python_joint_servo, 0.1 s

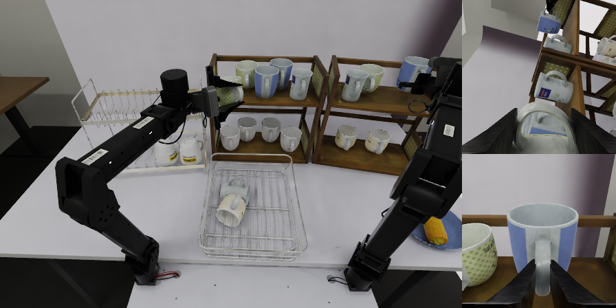R joints -36 86 90 -9 -24 -2, 419 -518 386, 98 -19 -8, -19 -98 0, 13. L joints -22 77 74 4 45 75, 322 43 380, 38 -92 1, -23 -11 -97, 51. Camera -322 50 704, 76 2 -65, 2 -100 0
right.servo_j([-0.629, 1.493, 1.572, -0.156, -0.423, -0.037])
right.gripper.move(0.013)
left.servo_j([-0.387, 1.343, 1.283, 0.067, 0.788, 1.303])
left.gripper.move(0.051)

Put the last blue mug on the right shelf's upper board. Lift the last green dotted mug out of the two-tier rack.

right.servo_j([-0.598, 1.568, 1.573, -0.097, -0.379, -0.029])
right.gripper.move(0.000)
left.gripper.move(0.010)
